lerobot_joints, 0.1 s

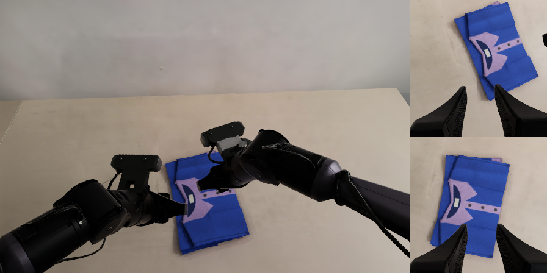R joints 38 97 -74 -9 50 29, 300 -34 161, 33 17 -93, 36 -93 -5, 37. L joints -45 73 -49 9 44 -39, 237 118 170, 40 -22 -89, -16 -97 16, 37. Camera 9 28 704, 60 -3 -80, -5 -100 0
{"right_j1.pos": 38.2, "right_j2.pos": 97.2, "right_j3.pos": -74.0, "right_j4.pos": -9.0, "right_j5.pos": 50.2, "right_j6.pos": 28.8, "right_grip.pos": 38, "left_j1.pos": -45.3, "left_j2.pos": 72.6, "left_j3.pos": -48.6, "left_j4.pos": 9.1, "left_j5.pos": 44.0, "left_j6.pos": -39.5, "left_grip.pos": 37}

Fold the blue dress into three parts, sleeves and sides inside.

{"right_j1.pos": 35.8, "right_j2.pos": 87.4, "right_j3.pos": -65.2, "right_j4.pos": -7.2, "right_j5.pos": 48.6, "right_j6.pos": 22.0, "right_grip.pos": 38, "left_j1.pos": -42.9, "left_j2.pos": 71.4, "left_j3.pos": -50.9, "left_j4.pos": 6.4, "left_j5.pos": 48.7, "left_j6.pos": -29.1, "left_grip.pos": 38}
